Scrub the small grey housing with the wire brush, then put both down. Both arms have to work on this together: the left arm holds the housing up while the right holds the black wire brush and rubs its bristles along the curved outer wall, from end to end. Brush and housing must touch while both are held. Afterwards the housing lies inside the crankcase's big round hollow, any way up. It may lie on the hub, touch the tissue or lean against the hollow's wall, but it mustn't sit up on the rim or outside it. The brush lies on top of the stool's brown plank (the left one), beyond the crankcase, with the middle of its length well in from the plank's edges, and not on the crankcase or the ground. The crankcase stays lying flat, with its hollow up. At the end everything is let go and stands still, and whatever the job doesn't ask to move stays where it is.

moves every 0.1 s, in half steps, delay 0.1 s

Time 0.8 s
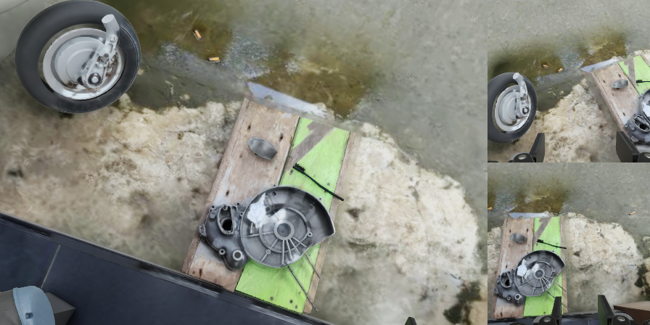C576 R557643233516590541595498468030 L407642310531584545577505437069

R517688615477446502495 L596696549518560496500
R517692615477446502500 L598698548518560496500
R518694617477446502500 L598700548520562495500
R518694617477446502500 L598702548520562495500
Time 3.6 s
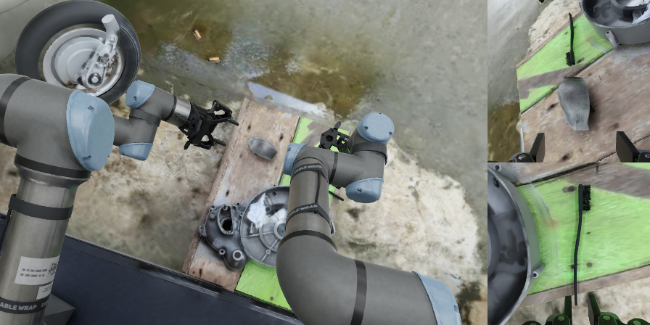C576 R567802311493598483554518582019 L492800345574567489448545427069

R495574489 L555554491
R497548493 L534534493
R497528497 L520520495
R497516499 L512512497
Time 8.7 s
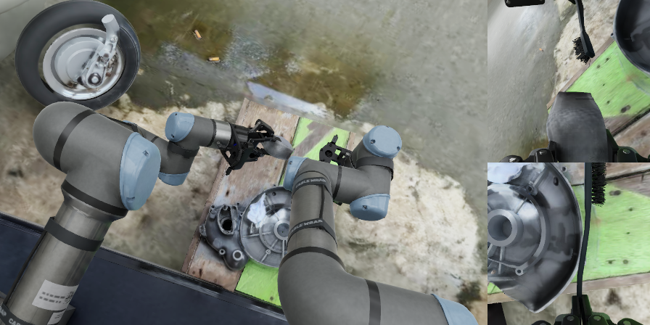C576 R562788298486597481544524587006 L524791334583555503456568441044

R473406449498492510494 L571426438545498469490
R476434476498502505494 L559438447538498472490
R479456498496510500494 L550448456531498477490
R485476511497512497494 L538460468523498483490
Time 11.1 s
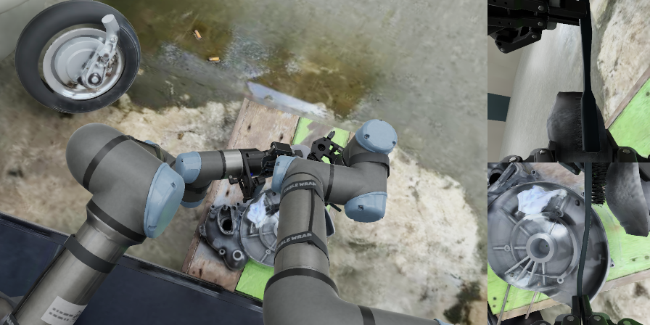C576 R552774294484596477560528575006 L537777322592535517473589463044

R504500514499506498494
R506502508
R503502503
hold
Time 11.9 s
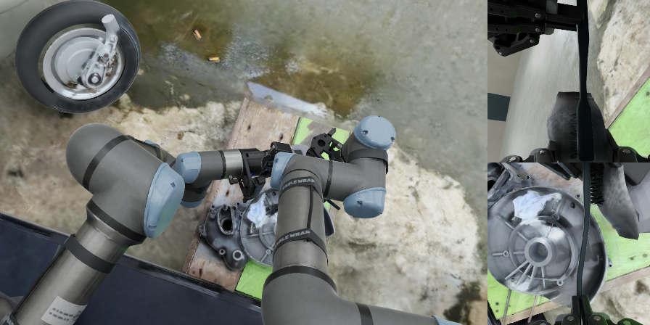C576 R551773295484596477565528571006 L537777322592535517473589463044

R384472510479594468494
R377472520476600467494
R380474525478598466493
R427482518487560480493
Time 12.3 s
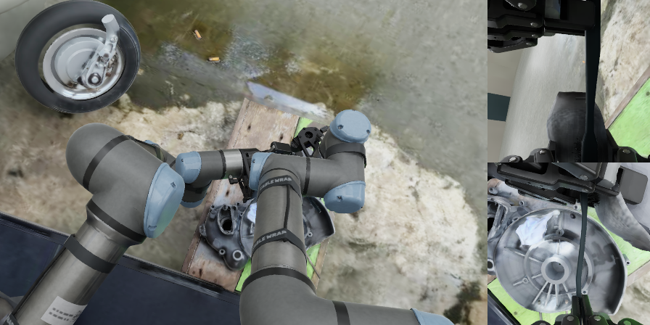C576 R539771296487595473587524543006 L537777322592535517473589463044

R473488508496524491494
R524498496507480506494
R561504486514450516494
R598514484520422526494
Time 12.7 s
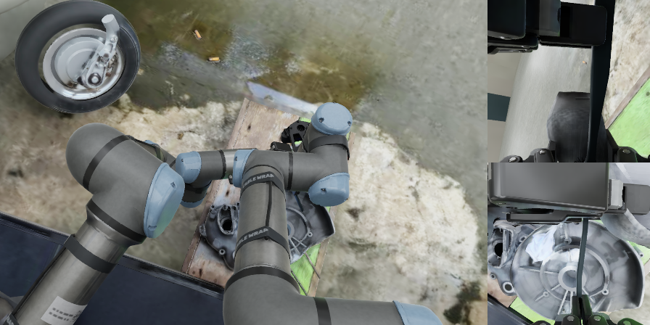C576 R534770297488595472594520528006 L537777322592535517473589463044

R623520486523402531494
R642530504527388536494
R655542518529378540494
R653550543531374541494
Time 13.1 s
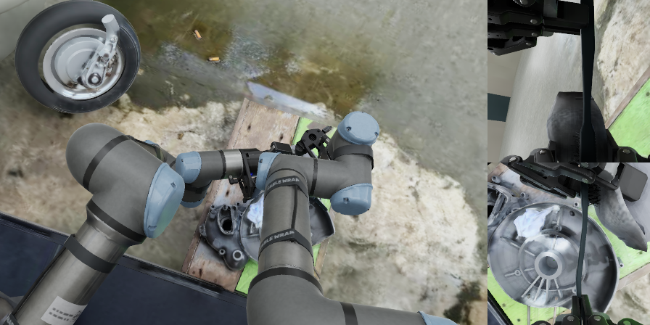C576 R547772296485596476573527562006 L537777322592535517473589463044

R648556561531374541493
R628556576528382538493
R610554584527390536493
R585546578522408530493
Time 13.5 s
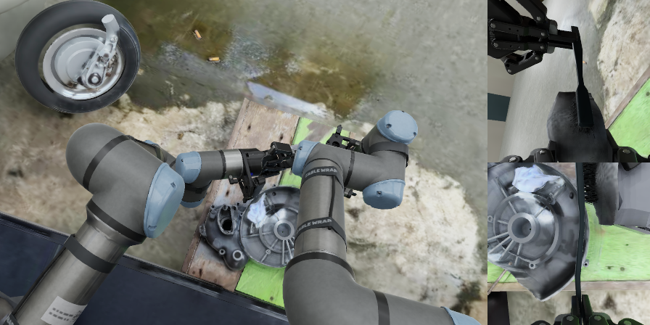C576 R564779303480596479528526593006 L537777322592535517473589463044

R564538570520424524493
R534520537510460513493
R512504508503492503494
R482486471494528492494
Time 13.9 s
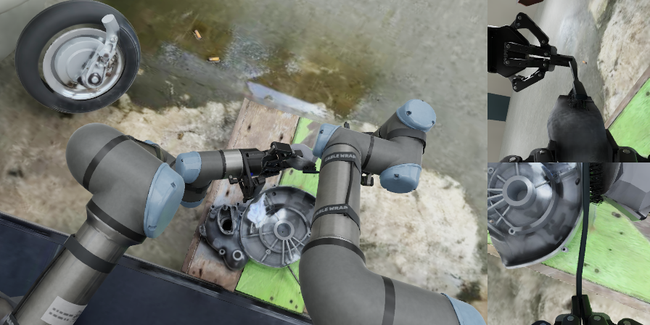C576 R572783311477595479494520598006 L537777322592535517473589463044

R462472445487554482494
R431456426481580473494
R408444417476598467494
R383440421475612463494
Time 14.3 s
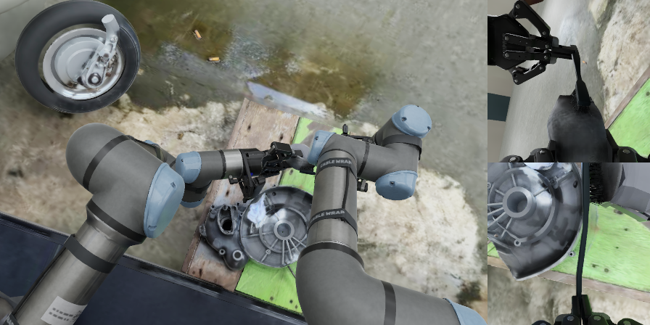C576 R568781305479595479514524596006 L537777322592535517473589463044

R363438430473622459494
R353442452472624458494
R348448470472626458493
R356458492473618459493
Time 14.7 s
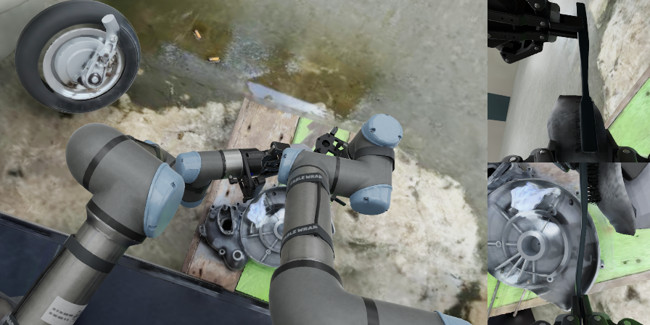C576 R553775297484596476561528574006 L537777322592535517473589463044

R367466507475610463493
R389474517480592470493
R409480521484576474493
R451486513492540486494
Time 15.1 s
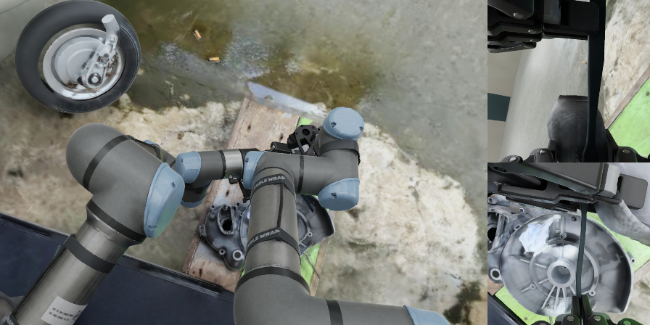C576 R536771296487595473591523536006 L537777322592535517473589463044

R489492505498508496493
R534498493508472507493
R568504485514446518493
R601512485520422526494
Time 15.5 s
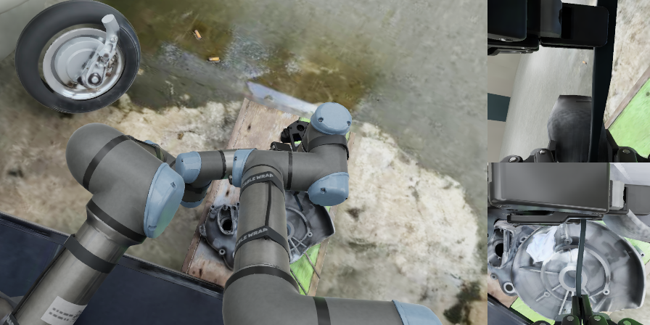C576 R533770297488595472594521528006 L537777322592535517473589463044

R623520486525404531494
R641530502527390536494
R652542517529380540494
R650548542531376539494
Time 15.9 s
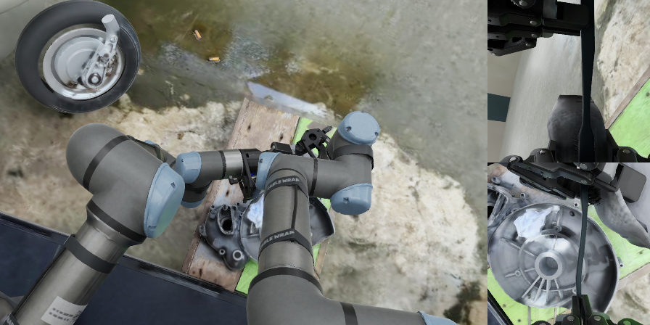C576 R547772296485596476574527562006 L537777322592535517473589463044

R647554559531376539493
R628554574530384537493
R609554582526392534493
R585546578522410530493
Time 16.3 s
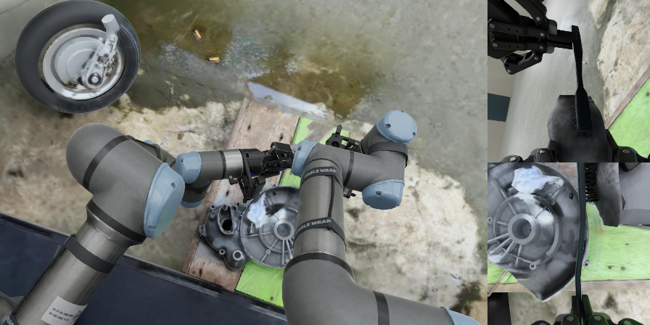C576 R564779303481596479529526592006 L537777322592535517473589463044

R564538570518424525493
R544526548512448517493
R527516530509468509494
R514508516505482506494
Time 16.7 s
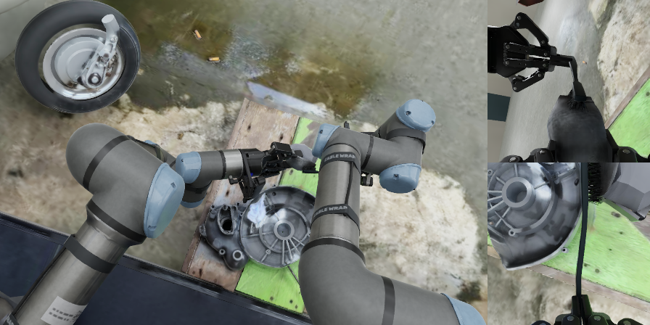C576 R572783311477595479495520598006 L537777322592535517473589463044

R508504507503492503494
R503500503
hold
hold
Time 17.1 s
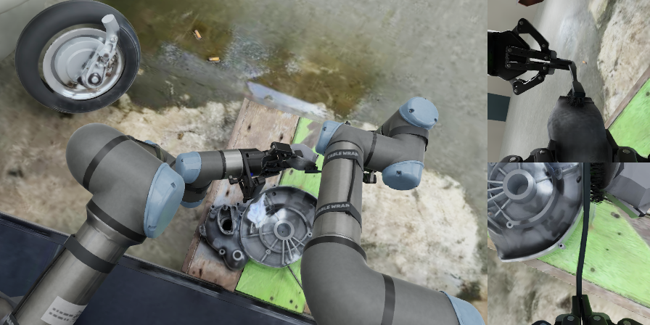C576 R573784312477595480489518598005 L537777322592535517473589463044

hold
R504500500501496502494
R506502499502492504494
R513504501505482506494
R519508498507474510494
R538516501507474510494
